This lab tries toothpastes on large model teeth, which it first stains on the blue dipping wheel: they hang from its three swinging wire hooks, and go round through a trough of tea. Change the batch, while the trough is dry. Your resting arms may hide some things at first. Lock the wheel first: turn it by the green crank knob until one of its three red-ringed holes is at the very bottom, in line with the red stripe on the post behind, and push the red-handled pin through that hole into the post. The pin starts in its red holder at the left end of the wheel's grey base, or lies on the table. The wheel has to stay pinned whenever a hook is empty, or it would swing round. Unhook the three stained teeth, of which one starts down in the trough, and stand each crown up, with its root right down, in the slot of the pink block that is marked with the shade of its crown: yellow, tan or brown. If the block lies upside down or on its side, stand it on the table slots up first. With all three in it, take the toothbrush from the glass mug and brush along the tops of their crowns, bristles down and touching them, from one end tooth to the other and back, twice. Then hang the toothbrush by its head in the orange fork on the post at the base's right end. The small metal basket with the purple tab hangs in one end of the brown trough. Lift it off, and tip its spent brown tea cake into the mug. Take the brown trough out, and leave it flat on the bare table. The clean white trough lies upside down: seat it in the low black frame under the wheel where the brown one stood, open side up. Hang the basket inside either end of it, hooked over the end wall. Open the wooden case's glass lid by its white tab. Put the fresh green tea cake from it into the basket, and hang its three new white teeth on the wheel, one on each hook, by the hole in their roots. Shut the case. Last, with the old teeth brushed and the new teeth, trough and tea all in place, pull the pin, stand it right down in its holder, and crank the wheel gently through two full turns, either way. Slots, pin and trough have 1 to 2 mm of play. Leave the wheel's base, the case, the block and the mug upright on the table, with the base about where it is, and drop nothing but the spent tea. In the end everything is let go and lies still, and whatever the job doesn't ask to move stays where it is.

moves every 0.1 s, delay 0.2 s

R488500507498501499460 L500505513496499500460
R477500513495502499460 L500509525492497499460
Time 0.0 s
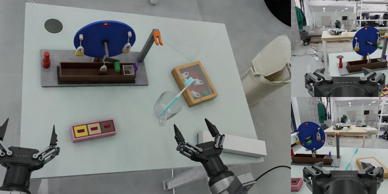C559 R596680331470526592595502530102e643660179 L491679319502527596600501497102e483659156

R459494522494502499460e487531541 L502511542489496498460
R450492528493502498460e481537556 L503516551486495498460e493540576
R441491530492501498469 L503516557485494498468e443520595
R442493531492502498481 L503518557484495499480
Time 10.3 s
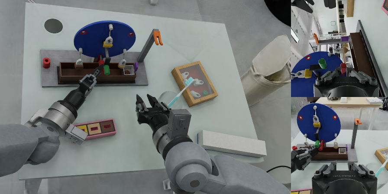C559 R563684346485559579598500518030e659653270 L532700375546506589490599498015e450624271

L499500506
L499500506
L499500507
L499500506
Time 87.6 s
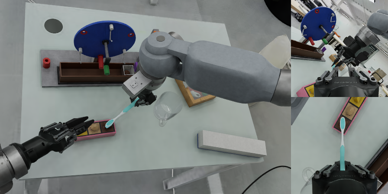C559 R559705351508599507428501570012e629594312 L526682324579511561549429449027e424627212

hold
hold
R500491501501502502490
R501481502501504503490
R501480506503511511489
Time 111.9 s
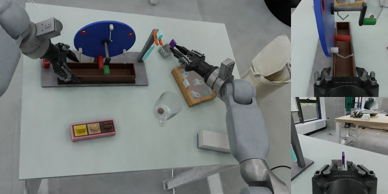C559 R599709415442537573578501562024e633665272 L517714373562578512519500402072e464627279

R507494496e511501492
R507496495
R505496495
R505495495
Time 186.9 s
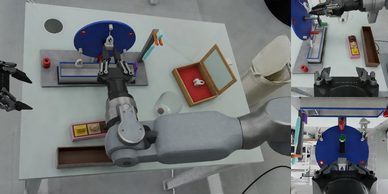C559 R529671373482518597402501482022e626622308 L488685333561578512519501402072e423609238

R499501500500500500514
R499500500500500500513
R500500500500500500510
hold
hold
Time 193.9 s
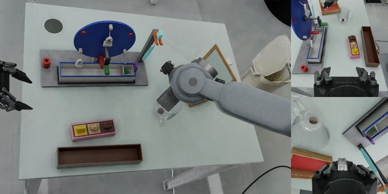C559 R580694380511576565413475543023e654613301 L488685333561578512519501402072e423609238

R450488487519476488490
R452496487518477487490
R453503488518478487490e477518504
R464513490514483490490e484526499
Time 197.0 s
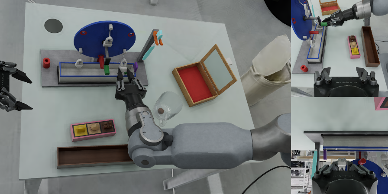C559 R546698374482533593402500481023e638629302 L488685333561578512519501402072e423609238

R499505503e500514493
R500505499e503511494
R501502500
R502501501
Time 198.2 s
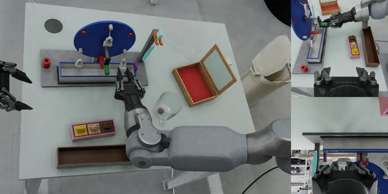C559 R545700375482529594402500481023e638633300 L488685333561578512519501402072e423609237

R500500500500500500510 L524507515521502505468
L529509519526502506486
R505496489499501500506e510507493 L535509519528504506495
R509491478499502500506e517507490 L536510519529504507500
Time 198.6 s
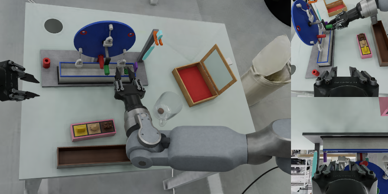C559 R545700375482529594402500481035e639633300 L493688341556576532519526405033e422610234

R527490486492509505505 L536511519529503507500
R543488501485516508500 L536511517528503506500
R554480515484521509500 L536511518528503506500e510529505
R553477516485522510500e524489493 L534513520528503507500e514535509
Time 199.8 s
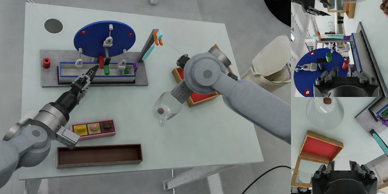C559 R599686383524579556419484557041e659622295 L528698371547509588492599494030e439641244

R559481517485523508500e498459514 L498502500e501504497
R561480518485523507500 Le501504497
R550485515488518505500
R537488512491514503500
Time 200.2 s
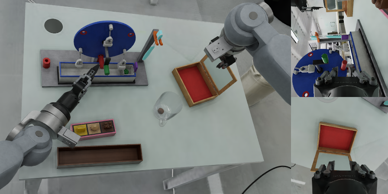C559 R622680390526593527442493581041e659611298 L528699372547507588490599498030e442644245

R519494505495507501500e491480508
R509495504500503499500
hold
hold
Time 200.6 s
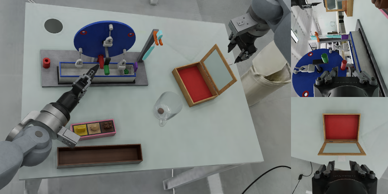C559 R635677394525596513456500590041e656601302 L528699372546507588490599497030e442644244

hold
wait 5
R503511501
R505522502
R503524498
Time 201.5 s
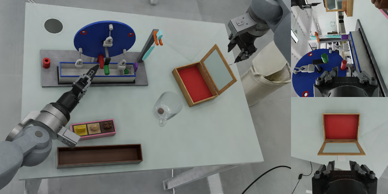C559 R634677394525596514456498590041e656601302 L528699372546507588490599497030e442644244

R497519496e496496503
R489509495500500498500e496489503
R488502494500499496500
R477502490501499497500
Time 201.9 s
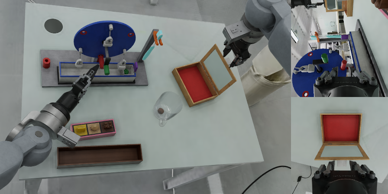C559 R635684393526596513457499590041e655602302 L528699372546507588490599497030e442644244

R471505487502499497500
R468509485501498497500e491490505
R468513485501498497500e487489507
R474514487501499495500
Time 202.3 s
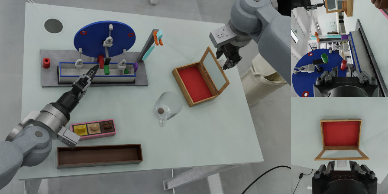C559 R626686390530594515458499591041e653600303 L528699372546507588490599497030e442644244

R473517487501499495500
R475523488501499496500
R477527487501499496500e480501508
R483528489501499496500e480500508
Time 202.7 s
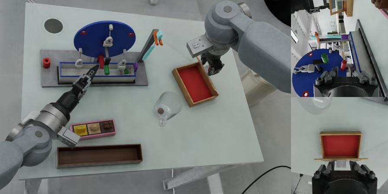C559 R615692384536592518457499590041e647598307 L528699372546507588490599497030e442644244

R488523493501498495500
R491518495501499497500
R494518496
R496515498500500498500
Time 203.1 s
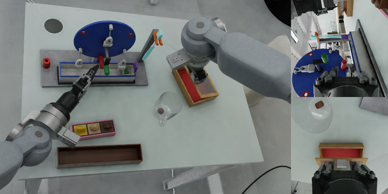C559 R609701382540589520456499590041e641599309 L528699372546507588490599497030e442644244

R498513498e487499504
R497510498501500498500e489496504
R500506501
R498506500
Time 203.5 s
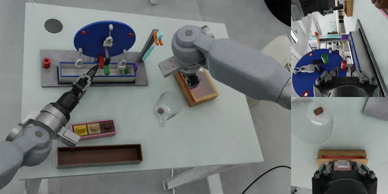C559 R608707380542589520456500590041e638601310 L528699372546507588490599497030e442644244

R499508500
R500509499
R500507499e492497502
R500504499e493495502
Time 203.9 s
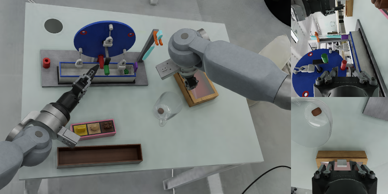C559 R607709380542588522456499590041e636601310 L528699372546507588490599497030e442644244

R500502500
R500502499
R500502499
R500502499
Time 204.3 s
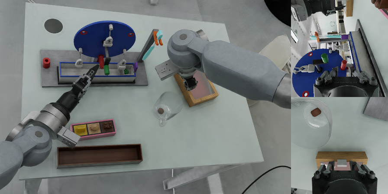C559 R607709381543588522456499590041e635600311 L528699372546507588490599497030e443644244

R500502499
R500502499
R500502499
R498494498 L504501506501499500500
R496488498 L506502510
R495485498 L507501511502499500500
R497489499 L503500508
R497492498e496488501 L502500507
R497492498e495487502 L502499506
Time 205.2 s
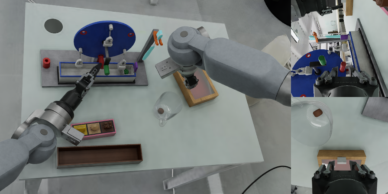C559 R606705380543588522456499590041e635597311 L530700375545506589489599499030e445646246

R498491500 L503498506
R497492499 L503499506
R497493498 L503499506
R497493499 L503499506
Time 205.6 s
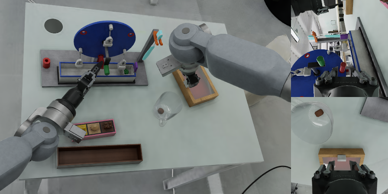C559 R605702379543588522456499590041e634593311 L531701377545506589489599499030e447647248

R498496499e494490501 L502499504
R498498499e494492501 L501498502
R500498501
L500499501500500500476
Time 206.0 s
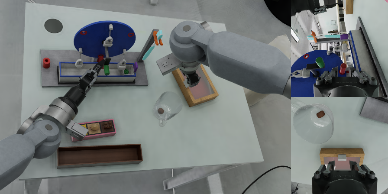C559 R605700379542588521456499590041e634591311 L532701378545506589489599499030e448647249

L500499501500500499476
L500498501500500499485
L500499501500500500491
L500499501500500500491
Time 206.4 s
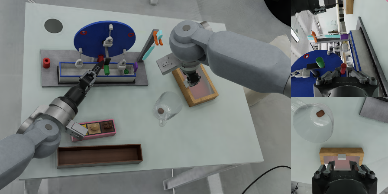C559 R605700379543588521456499590041e633590311 L532701378545506589490599499016e448647249

L500499500500500500491
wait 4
R488494497502494499489 L502499491
R475488494503488498489 L504500482
R458480490504479498492 L506500475
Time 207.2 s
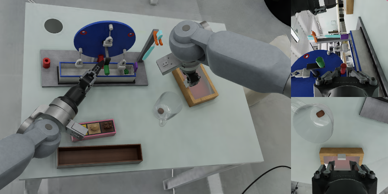C559 R604699379543587523454499589038e633589311 L532700378545506589489599499016e447647248

R449475489506474497500 L506500473
R444473485506472497500 L499494468494499497490
R443474484506472497500 L492490464488498494490
R445473485506472497500 L485481459483497491490
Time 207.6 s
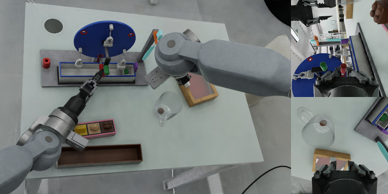C559 R587691375537584541431495572031e630582311 L532700369544507589490599497016e443646243

R445474485506472496500 L482476455480496490490
R445473485506472496500 L479477466476496488490
R445473484506472497500e493491499 L480481479474496487490
R445474485506472497500e498496499 L476483496475495487490e485476486
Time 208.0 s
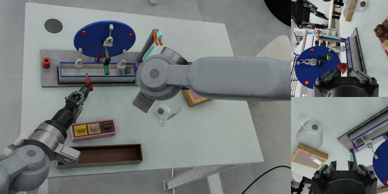C559 R564681369521577560408494539031e624573311 L523697353540527587502595469016e431635232

R444477482505473497500 L474488505474494488490e491484493
R450500485505475497500 L472491510474494488490
R455521488505478498500e487523507 L469492512474494488490
R474535489502486497500e494536509 L466495515474493489490
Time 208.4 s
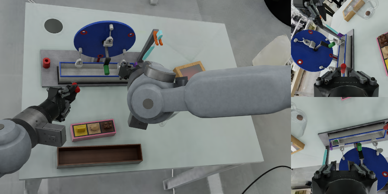C559 R542671363498571571400497501031e620571310 L514693349542553574522573435016e425625227

R484534491499492499500 L465496519474493489490
R492516498500497500500 L467501532475493489490
R499506501 L466506545475492490490
Re510515502 L470510553479493492490
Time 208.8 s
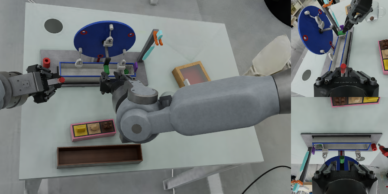C559 R531683358486569571402500481031e617580312 L502692354549572549539532414016e428623238

Re513518502 L472513555482493493490
R501502500 L477515542486494495490
L479512533490495497490
L485508517495497499490
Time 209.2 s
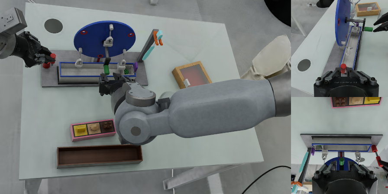C559 R531683358486568572402500481031e618584313 L496694371555577534545506411016e438624257

Re505505500 L492504507e507503506
Re505505500 L496502500
hold
hold
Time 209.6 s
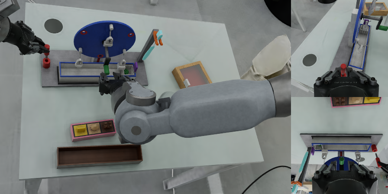C559 R531683359486568572402500481031e619585313 L491696377555578531549500413016e444624266

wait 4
L500504499
L500507499
L500507500
L500505500
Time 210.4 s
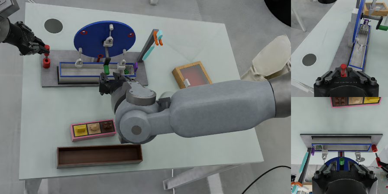C559 R531683359486568572402500481031e620586313 L492698377555578530549500413016e445625266

L499505500500500499490
L499505500
L499505500
L501505500
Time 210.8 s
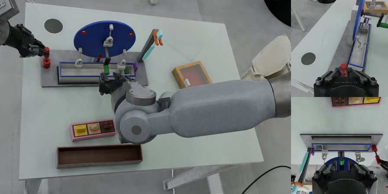C559 R531683359486568572402500481031e620586313 L492700377555577530548500413016e445625266

L501507500
L500505500
L500506500
L500507500
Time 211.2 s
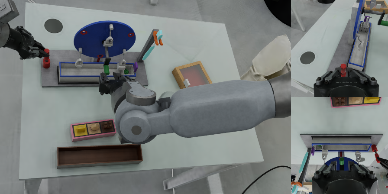C559 R531683359486568572402500481031e620586313 L492702377556577530548499413016e446626266

L500507500
L499506500
L500507500
L500507500
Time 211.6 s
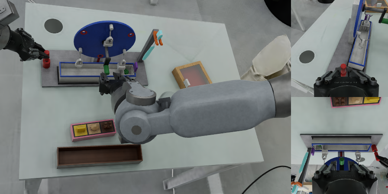C559 R531683359486568572402500481031e620586313 L492704377556577530549499413016e447627266

L500506500
L499506500
L499505500
L499503499
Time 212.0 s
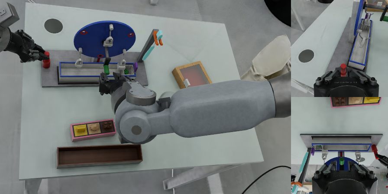C559 R531683359486568572402500481030e620586313 L492706377556577531549499413016e447628267

L500503499
L500503499
L499503499
L499503499
L499503499
L500503499
L500503499
R499506506 L499503499499500501515
R498512512 L499503499499500501515
R498514514 L499503499500500501512
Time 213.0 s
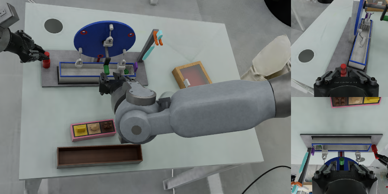C559 R531683359486568572402500481030e620586313 L492706377556577531549499413016e448628267

R498514513e503520501
R499509507e505517500
R501505501
L493498497
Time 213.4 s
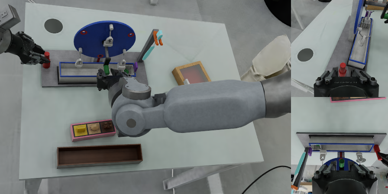C559 R530688364486568572402500481030e619591313 L492707377555578530549499413029e448628267

L489498495
L488499494
Re506508499 L494499495
Re507510499 L495498496
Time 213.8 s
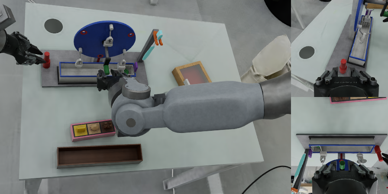C559 R530688364486568572402500481030e620593313 L489707376555578530549500413029e446628265

R500502499 L495498497
L494498497
L495498497
Re505508499 L495498496
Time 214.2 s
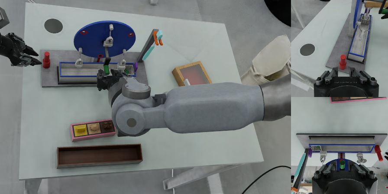C559 R530688364486568572402500481030e621595313 L486707374555578530549500413029e445627264

Re506510499 L497498497
R500502499499500501470 L499498499
R499501499499500500470
R500500499500500500480 L501498500
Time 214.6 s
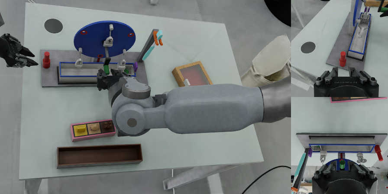C559 R530688364486568572402500481025e623597313 L484707373555578530549500413029e443627262

R500500499500500500487
R500500500500500500487 L501498501
R499500499500500500487
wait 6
R505499501
R511499502
R514496502
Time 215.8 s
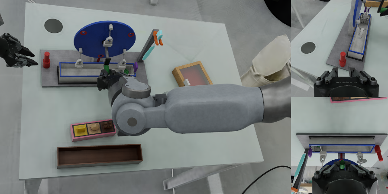C559 R531688364486568572402500481014e623598313 L484706373555578530549500413029e443627262

R513494502
R511491502e516499497
R510489502e515500497
R507488501
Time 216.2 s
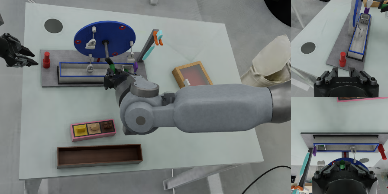C559 R535686365486568572402500481014e627596312 L484706373555578530549500413029e443627262

R505487501
R502486500
R500485500
R497485499
